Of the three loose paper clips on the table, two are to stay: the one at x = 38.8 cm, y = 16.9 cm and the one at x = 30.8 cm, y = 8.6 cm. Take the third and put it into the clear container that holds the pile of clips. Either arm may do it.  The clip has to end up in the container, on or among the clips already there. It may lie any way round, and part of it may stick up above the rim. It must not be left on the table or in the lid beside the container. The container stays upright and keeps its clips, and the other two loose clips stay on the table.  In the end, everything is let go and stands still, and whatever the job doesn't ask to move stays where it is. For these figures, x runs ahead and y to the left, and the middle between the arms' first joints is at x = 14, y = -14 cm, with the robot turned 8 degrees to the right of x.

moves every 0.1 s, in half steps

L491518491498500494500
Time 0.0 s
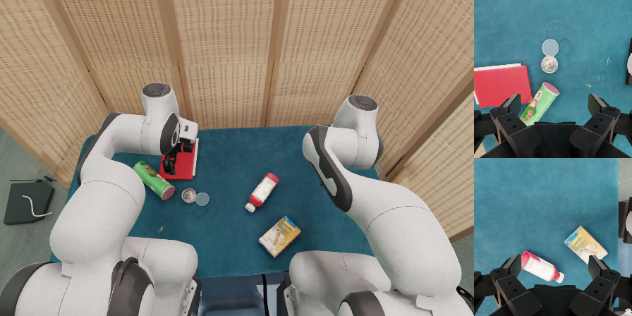C556 R581706373498600500489500401085e572622254 L456707383498600501490501401085e447621265

L479538483499500490500
L468562472497502482488
L462580464497504478488
L460588460500504474491
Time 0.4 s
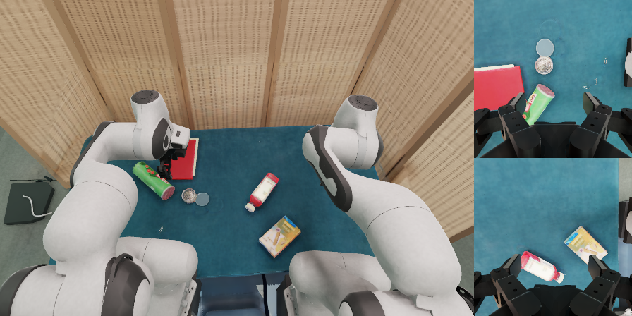C556 R581706373498600500489500401085e572622254 L451714380505600497489498401073e445622265

L474568468501502480500
L476566468503502478492
L478568467503502478492
L472578462504502474494
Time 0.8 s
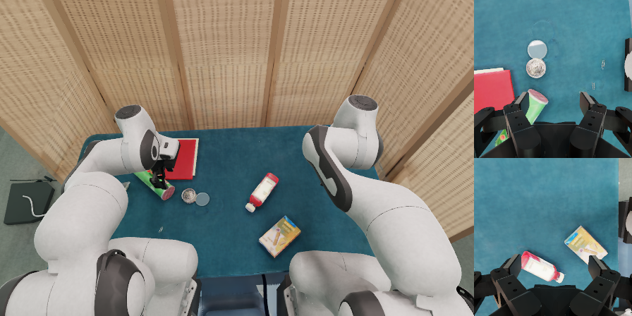C556 R581706373498600500489500401085e572622254 L447724375514599496488498401065e443622265

L478562469503502480500
L480566467503502480492
L480570467501502480492
L476582462501502476492
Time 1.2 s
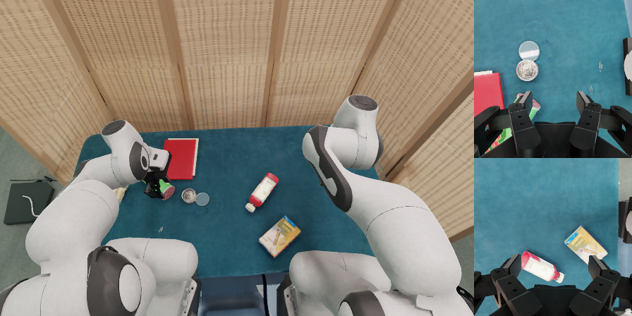C556 R581706373498600500489500401085e572622254 L443732370524597495487498401056e442622265

L482568471501502482500
L480572469499502480492
L482576465499502480492
L478586461499502478495
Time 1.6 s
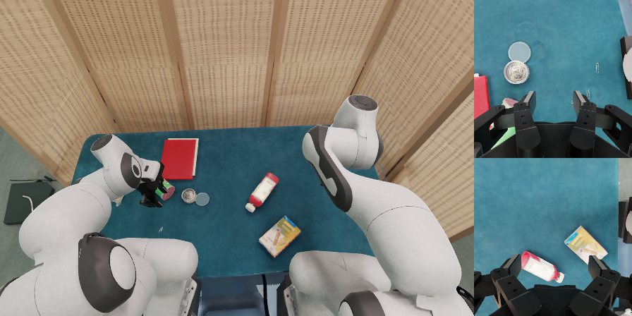C556 R581706373498600500489500401085e572622254 L440742365534594494486499401048e440621269

L482570469499500482500
L482574465499500482492
L484576461499502482492
L483586453499502480492
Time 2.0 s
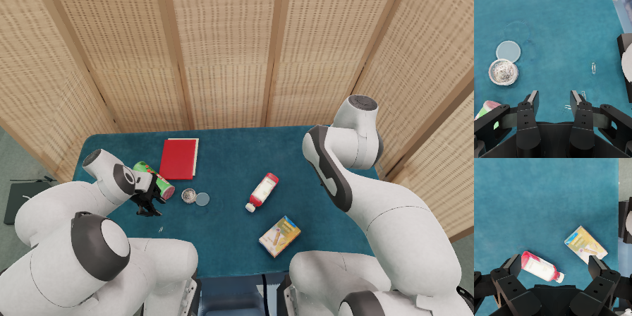C556 R581706373498600500489500401085e572622254 L437751360543590494486500401040e437618276

L488570463499502484500
L492574461497502484500
L494578460497504484500
L495584454497504484500
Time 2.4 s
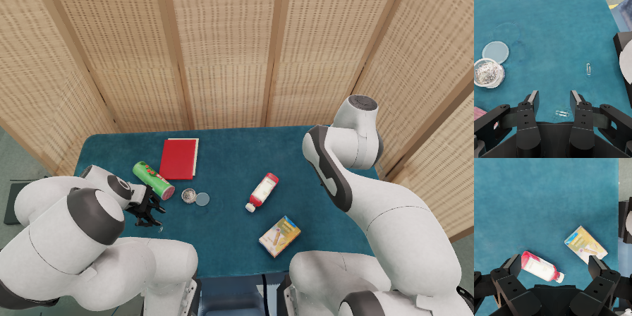C556 R581706373498600500489500401085e572622254 L437760354553584494486502401040e434616287

L490572459495504490500
L486568461494506492500
L486558467494506494500
L486554471494506496500
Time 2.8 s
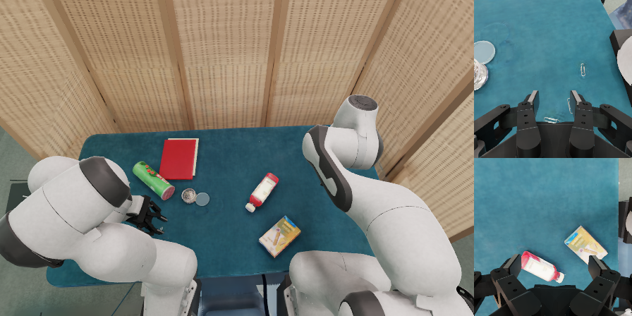C556 R581706373498600500489500401085e572622254 L438768349560580494487502401040e434616302

L486548471494506498500
L488540473494506498500
L489532475494506496500
L491522483496504496500
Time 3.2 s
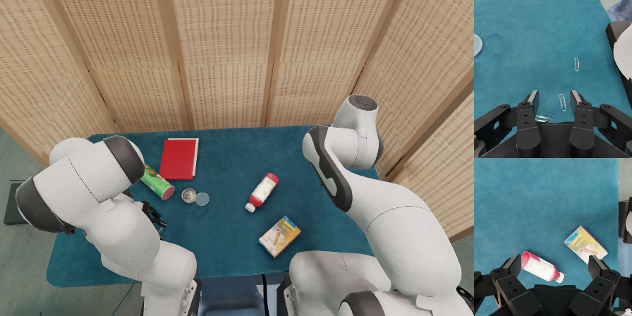C556 R581706373498600500489500401085e572622254 L437773345560579492486501401040e437617316

L495518486496504496500
L499516488496504494500
L503518486498504494500
L503518486498504494500
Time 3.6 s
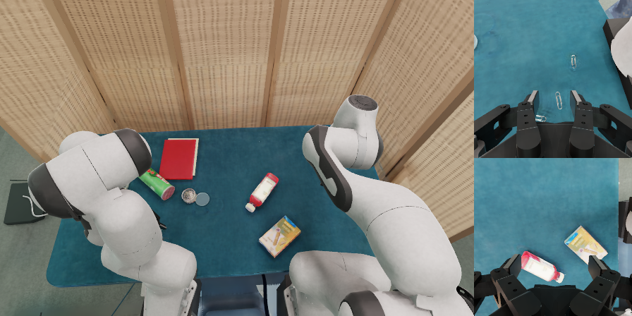C556 R581706373498600500489500401085e572622254 L436775344562578492485501401040e439618322

L503516488496504494500
L501510490496504496500
L498508494
L500504498
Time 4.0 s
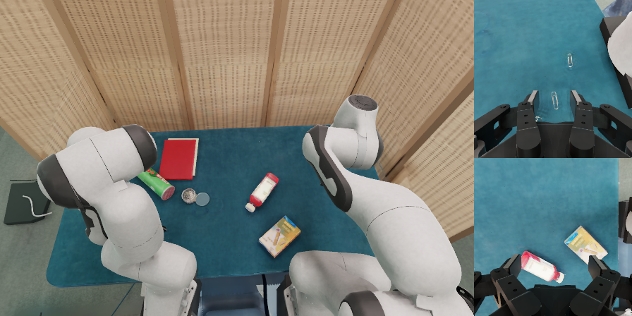C556 R581706373498600500489500401085e572622254 L436776343562578489484499401040e440619327

hold
hold
hold
hold
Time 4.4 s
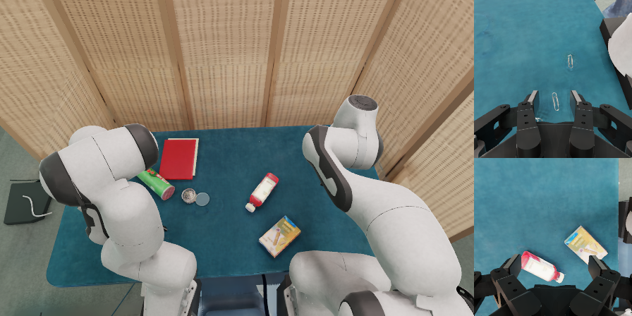C556 R581706373498600500489500401085e572622254 L437776343563577489484500401040e440620328

hold
hold
hold
hold
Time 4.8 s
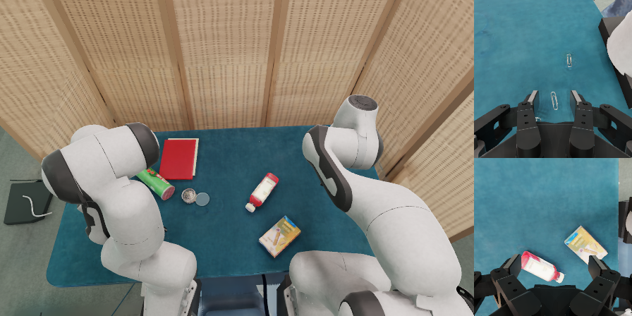C556 R581706373498600500489500401085e572622254 L436777342563577489483499401040e441620329

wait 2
L506502500
L510506499
L514510497
L512510493
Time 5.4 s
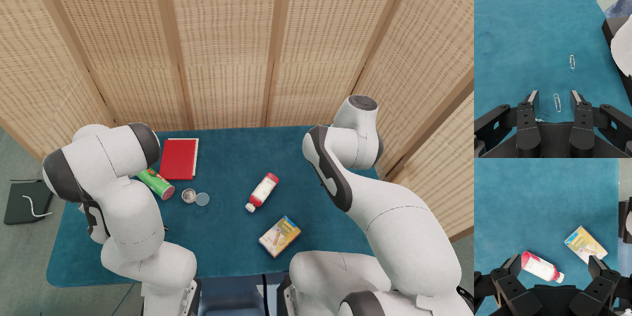C556 R581706373498600500489500401085e572622254 L438777343563577490484500401040e441620330

L509512491
L505514490
L503510490
L500508492
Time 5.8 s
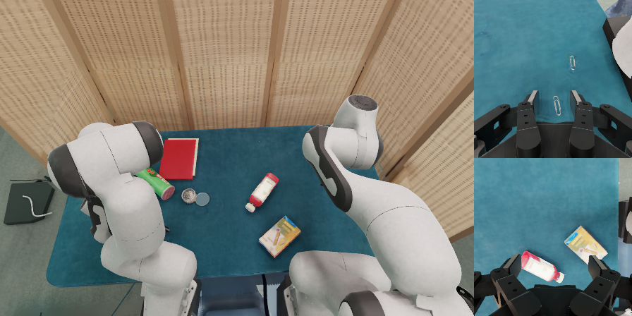C556 R581706373498600500489500401085e572622254 L439779343564577490484500401040e442621332

L498504494
L498502496
L498502496
L498502496
L498502496
hold
hold
hold
L500502498
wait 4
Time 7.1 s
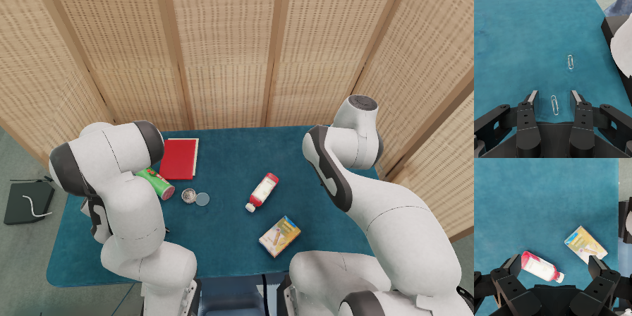C556 R581706373498600500489500401085e572622254 L439779342563577489484500401040e442621333

L500502500502500500460
L500502500500500500460
L498502498500500500463
L498502498500500500473
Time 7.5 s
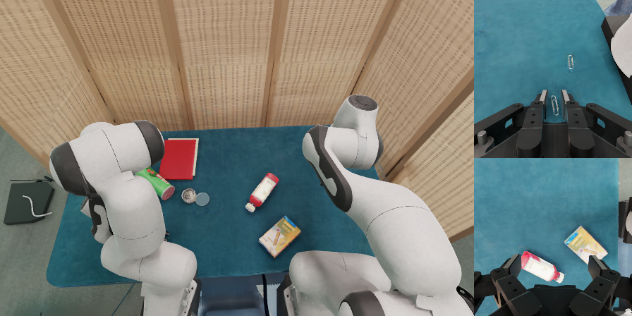C556 R581706373498600500489500401085e572622254 L439779342563577489484500401013e442622334

L498500500500500500482
L498500500500500500492
L498500500500500500493
L498500500500500500493
L499480510500500502493
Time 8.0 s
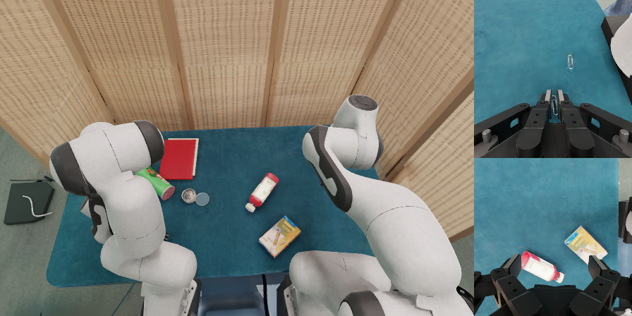C556 R581706373498600500489500401085e572622254 L439779342563577489483500401007e442621333

L501462520
L515438553502500506493
L533418590504498508493
L552422609506496506493
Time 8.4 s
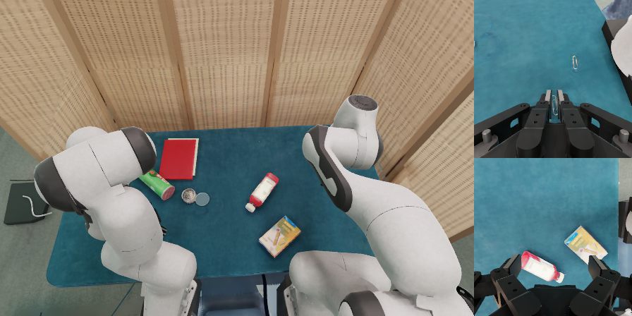C556 R581706373498600500489500401085e572622254 L438773348561578487482498402007e440618323

L563432610508494504493
L560448598506496504493
L555466587500498508493
L551476587498500508493
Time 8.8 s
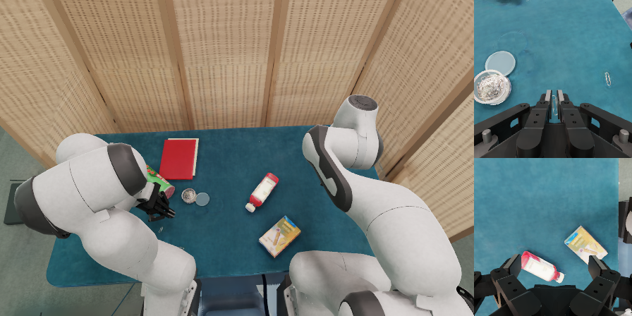C556 R581706373498600500489500401085e572622254 L446766362560580491483502401007e438616312

L551484589498498508493
L551494591497498510493
L545504587497498510493
L539510579495498510493
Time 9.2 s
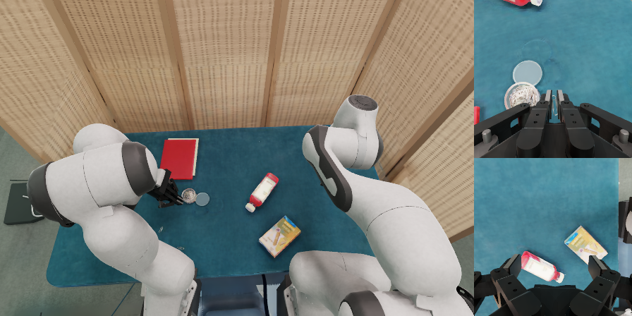C556 R581706373498600500489500401085e572622254 L453764375558581493483503401007e442616317

L530514564493498510493
L523518553494498508493
L519520545496498508493
L518520539496498506493
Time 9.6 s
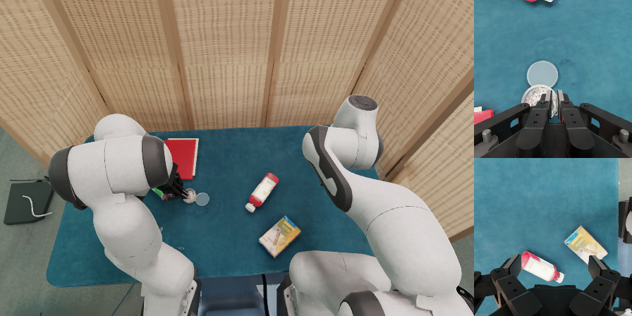C556 R581706373498600500489500401085e572622254 L457766382556583492484502401007e448618324

L518518533
L516514529
L515512525
L513512521
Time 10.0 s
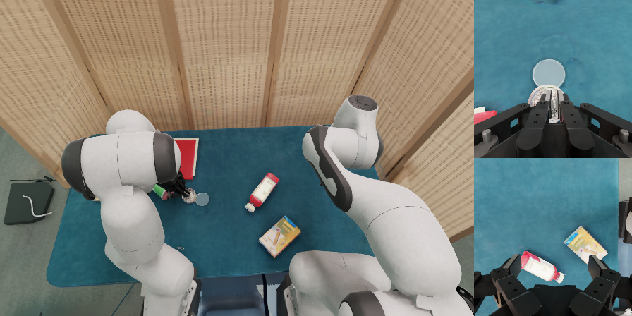C556 R581706373498600500489500401085e572622254 L458768385554584492485500401007e451619328

L511514519
L511516517500502502493
L511510513
L509506513
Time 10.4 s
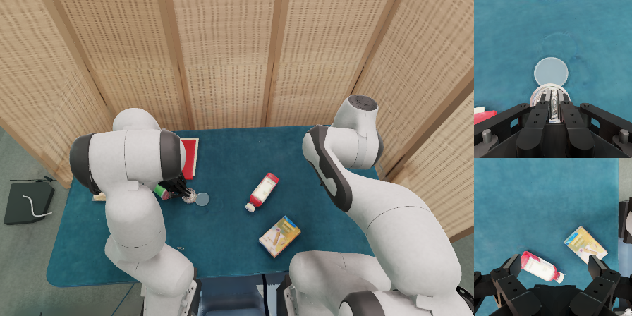C556 R581706373498600500489500401085e572622254 L458771386554584492485500401007e453620331

L509502511
L509498511
L509498511
L509496511
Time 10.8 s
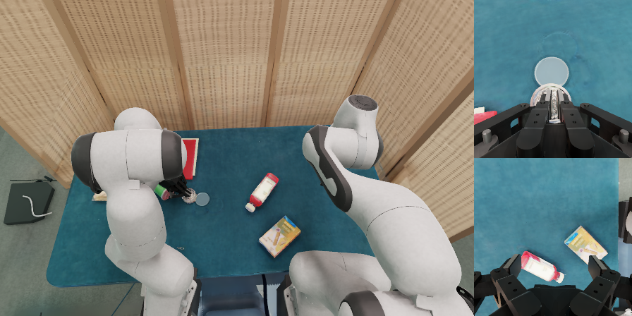C556 R581706373498600500489500401085e572622254 L459771386554584491484500401007e453620332

L508498508
L504498506
hold
hold
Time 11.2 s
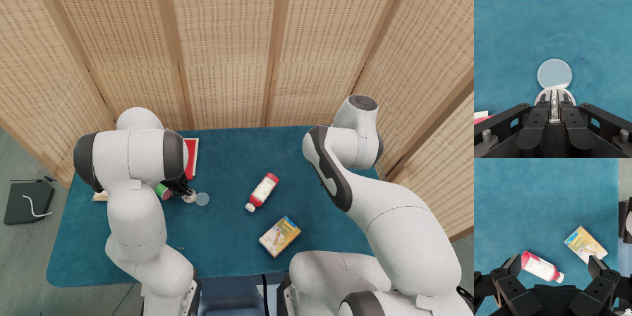C556 R581706373498600500489500401085e572622254 L460771387553584491483501401007e454621332

hold
hold
hold
hold
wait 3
